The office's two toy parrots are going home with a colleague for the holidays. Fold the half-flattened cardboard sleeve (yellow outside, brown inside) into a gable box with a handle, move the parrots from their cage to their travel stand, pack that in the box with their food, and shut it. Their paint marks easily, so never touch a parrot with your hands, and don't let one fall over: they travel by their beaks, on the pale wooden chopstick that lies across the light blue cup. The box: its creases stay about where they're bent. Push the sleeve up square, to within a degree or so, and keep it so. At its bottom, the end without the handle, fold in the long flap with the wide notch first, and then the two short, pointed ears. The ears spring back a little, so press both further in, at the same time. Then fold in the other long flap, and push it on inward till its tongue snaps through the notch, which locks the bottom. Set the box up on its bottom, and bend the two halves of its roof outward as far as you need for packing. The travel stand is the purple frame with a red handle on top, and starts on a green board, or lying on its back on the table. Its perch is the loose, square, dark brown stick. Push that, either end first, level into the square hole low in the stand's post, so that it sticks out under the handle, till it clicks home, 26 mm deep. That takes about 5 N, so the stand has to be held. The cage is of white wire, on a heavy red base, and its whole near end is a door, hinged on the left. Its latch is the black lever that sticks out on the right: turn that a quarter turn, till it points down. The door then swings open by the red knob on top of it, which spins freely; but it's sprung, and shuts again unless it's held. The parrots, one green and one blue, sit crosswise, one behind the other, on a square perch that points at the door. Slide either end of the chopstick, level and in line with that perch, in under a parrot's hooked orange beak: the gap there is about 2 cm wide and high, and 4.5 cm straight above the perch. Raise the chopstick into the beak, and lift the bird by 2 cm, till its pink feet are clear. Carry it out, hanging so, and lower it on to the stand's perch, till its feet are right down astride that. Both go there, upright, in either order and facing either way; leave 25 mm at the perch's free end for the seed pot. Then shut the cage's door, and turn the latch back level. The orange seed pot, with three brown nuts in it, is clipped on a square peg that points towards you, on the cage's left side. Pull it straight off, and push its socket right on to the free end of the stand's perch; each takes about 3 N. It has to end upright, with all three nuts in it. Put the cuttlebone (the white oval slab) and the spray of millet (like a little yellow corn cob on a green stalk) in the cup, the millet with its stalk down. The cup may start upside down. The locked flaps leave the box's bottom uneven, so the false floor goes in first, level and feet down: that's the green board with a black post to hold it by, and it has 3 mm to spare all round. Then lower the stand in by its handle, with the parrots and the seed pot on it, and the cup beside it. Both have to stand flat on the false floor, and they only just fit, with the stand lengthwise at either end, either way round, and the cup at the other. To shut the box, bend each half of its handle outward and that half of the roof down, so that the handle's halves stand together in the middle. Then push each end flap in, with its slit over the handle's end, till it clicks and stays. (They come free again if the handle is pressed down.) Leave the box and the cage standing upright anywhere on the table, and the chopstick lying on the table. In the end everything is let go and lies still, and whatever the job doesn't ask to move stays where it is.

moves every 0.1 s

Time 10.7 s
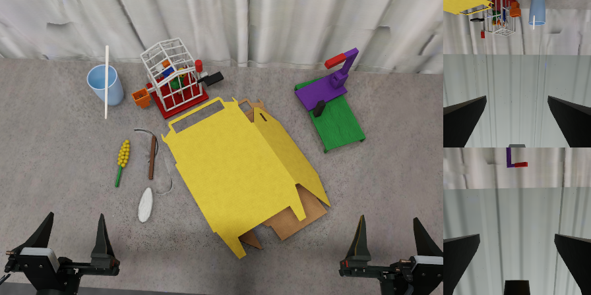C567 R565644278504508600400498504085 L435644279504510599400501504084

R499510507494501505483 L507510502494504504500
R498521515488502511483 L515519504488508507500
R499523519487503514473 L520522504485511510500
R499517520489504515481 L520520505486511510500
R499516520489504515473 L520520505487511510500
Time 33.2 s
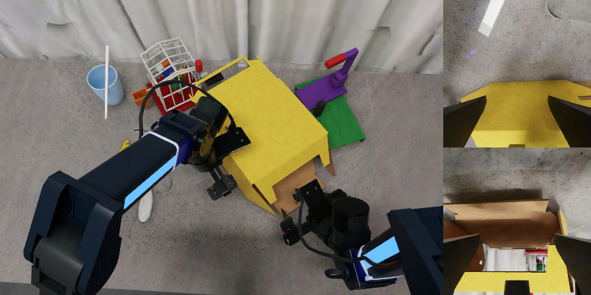C567 R541703299465570563413501451084 L491691314519598506450504587084

R520493499
R526492507
R533490511
R521494505
R517511504
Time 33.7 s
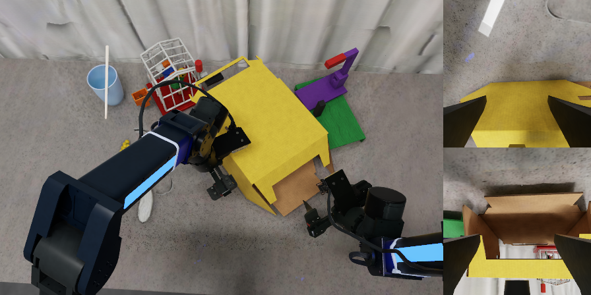C567 R552699303465570563413501451084 L491691314519598506450504587084

R518524506498499499500
R515521505
R493516499
R475517494
R465512497
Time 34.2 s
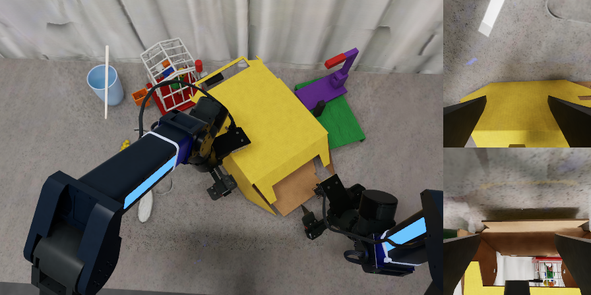C567 R550708303465571561414501449084 L491691314519598506450504587084

R464504505
R476500506500502501500
R484507490501502503500
R486513476503502503500
R487511477504501503500
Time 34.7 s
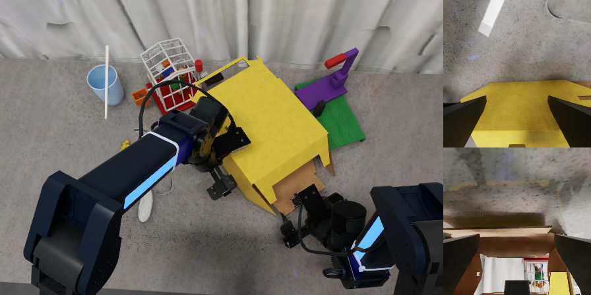C567 R540711299464570562414500449084 L491691314519598506450504587084

R494501493504502502500
R500497502503502500500
R497500508502501500500
R492502514502501501500
R490502518502501502500
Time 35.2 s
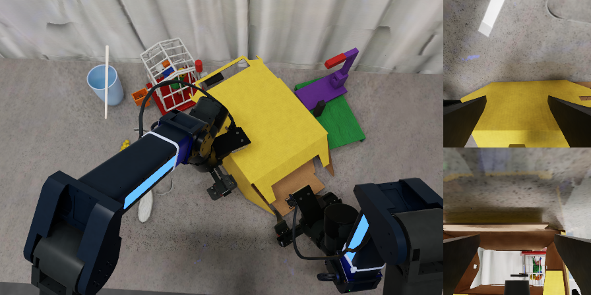C567 R536711302462564567414502449084 L491691314519598506450504587084

R490502517501501502500
R490503516501501502500
R490505515501501502500
R494505508
R498503501
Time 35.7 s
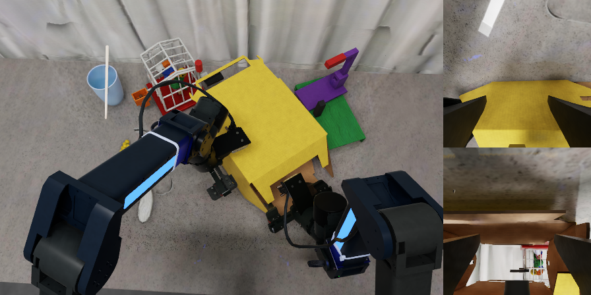C567 R532711309460561569414501449084 L491691314519598506450504587084

R508499486495501497500
R516495473490501495500
R521493468488501493500
R522496465486500492500
R521499463484500491500
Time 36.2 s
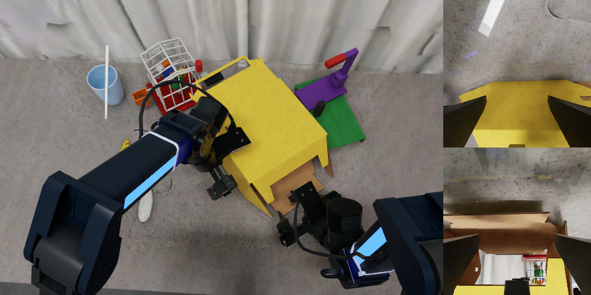C567 R539707298466572560413500450084 L491691314519598506450504587084

R518501468486500492500
R516506470486500492500
R514509473486500492500
R513509476487500492500
R508506484491500495500
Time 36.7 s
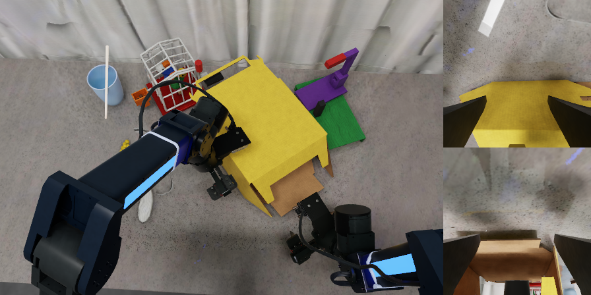C567 R545708287474586545414501449084 L491691314519598506450504587084

R506509490493501496500
R504511493494501496500
R504512493494500496500
R503511494494500497500
R503510494494500497500
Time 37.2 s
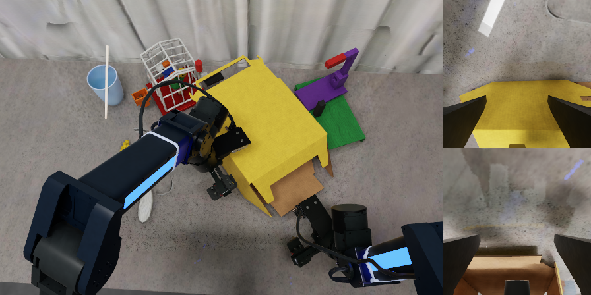C567 R547712285478590539414501450084 L491691314519598506450504587084

R503509494495500497500
R503509494495500497500
R503509494495500497500
R502506495497500498500
R501503496
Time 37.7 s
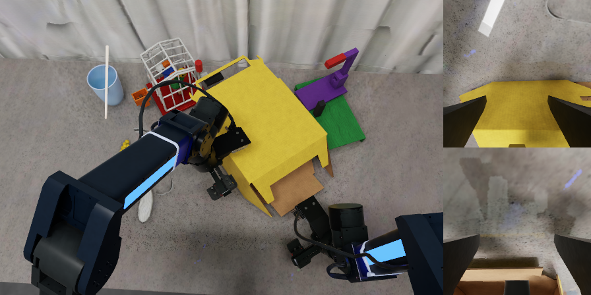C567 R548715283481592534413500450084 L491691314519598506450504587084

R500502497
R500502497
R501502498
R501502498
R501501498
R501501498
R501501498
R501501498
R501501498
R501501498
R501501498
R501501498
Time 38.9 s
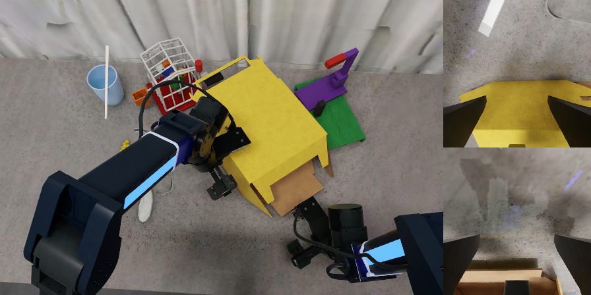C567 R548715283481592533414501450084 L491691314519598506450504587084

hold
hold
R498479504501500501500 L501484513503498499500
R497457510503499502500 L501468526505496498500
R493459521507499505500 L506471534505495498500
R490475524508498507500 L509485532503496499500
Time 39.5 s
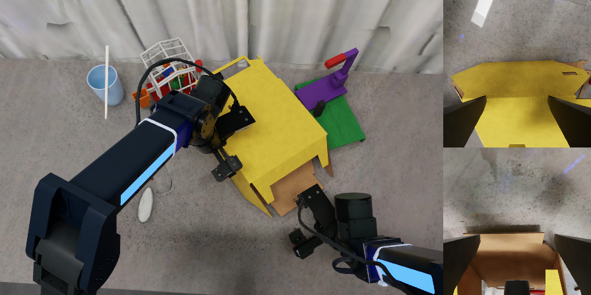C567 R547703288479590539414502449084 L494682322522597512449501586084

R488483527509498507500 L510497529
R487480534512498508500 L508500523
R487479537513498508500 L507501517500499501500
R488480536513498509500 L505502513
R488480536513498509500 L502504508
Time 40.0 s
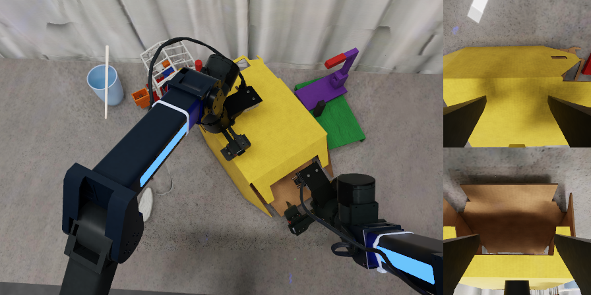C567 R541694304467578554415501447084 L498683334522597514447500585084

R488480535512498509500 L500506504
R488481533512499508500 L499507502
R492487523508499506500 L499505501
R496493511504500503500 L499506502
R498497504 L499509502
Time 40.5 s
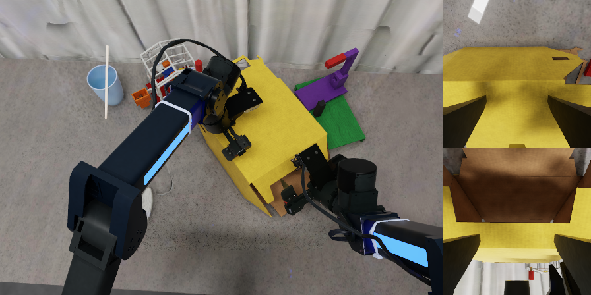C567 R538689314461568562416501446084 L498685334522597513447501585084

R499499502 L499507502
R499499502 L499504501
R499499501 L498506497499499501500
R499499501 L498510494497499501500
R499499501 L498509494497499501500
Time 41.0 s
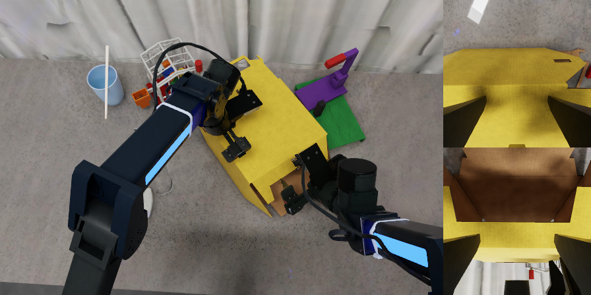C567 R538689314461568562416501446084 L498687334521597513447500585084

R499499501 L497511491496499502500
R499499501 L497514489495499502500
L497516488494500502500
L497517487493500503500
L495517486494500503500
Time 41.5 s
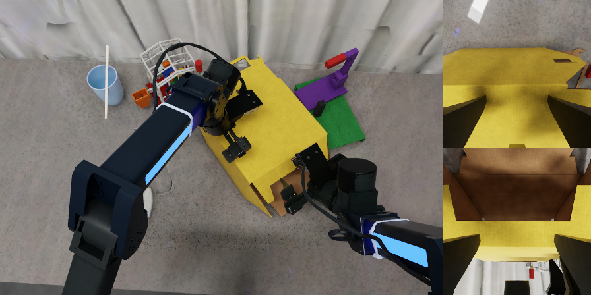C567 R538689314461567563416501446084 L498687334522597513446500584084

L492517485494500503500
L489517484493500504500
L490517484493500504500
L490517484493500505500
L490517484493499505500
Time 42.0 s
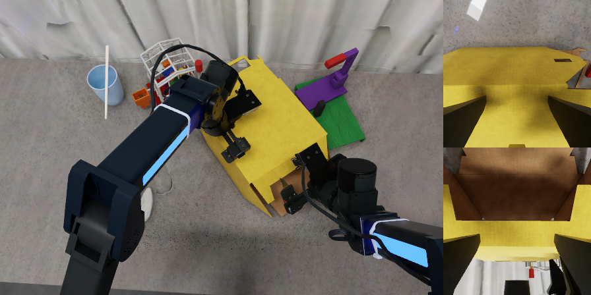C567 R538689314460567563416501446084 L498687334523596514446500584084

L490517484492500505500
L491517484492500505500
L491517484492500505500
L491517484493499505500
L491517484492499505500
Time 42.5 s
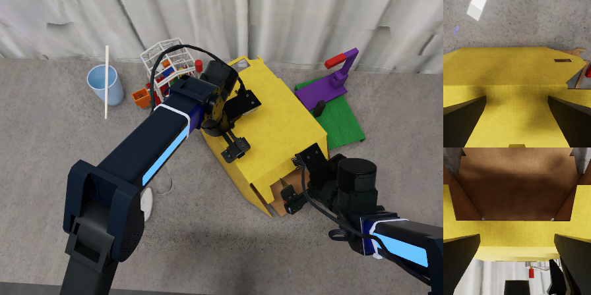C567 R537689314460567563416501446084 L498687334523596514446500584084

L491517484492500505500
L491517484492500505500
L491517484493500505500
L491517484493500505500
L488517483492500505500
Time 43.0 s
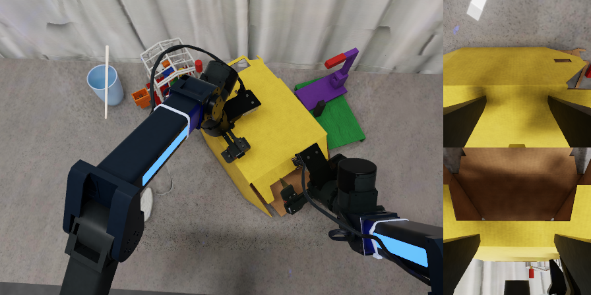C567 R537689314460567563416501446084 L498687334523596514446500584084

L485517481492500505500
L484517480492500505500
L485517481493500505500
L489517483493500505500
L491517485493500505500
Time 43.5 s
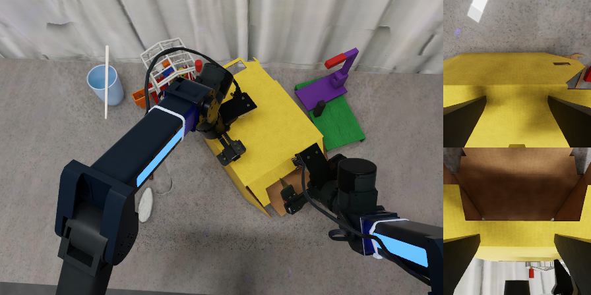C567 R537689314460567563416501446084 L496687333523596514446500584084

L494517487493500504500
L496517488493500504500
L496517488493500504500
L496517488494500503500
L496517488494500503500
